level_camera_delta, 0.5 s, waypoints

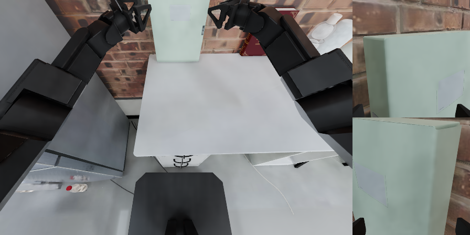R 151 173 568, -69 5 72, 72 0 69, 71. L -124 162 560, 65 -21 73, 75 3 -66, 72. Base. Camera 422, 0 86 50, 100 0 0

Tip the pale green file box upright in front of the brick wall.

done
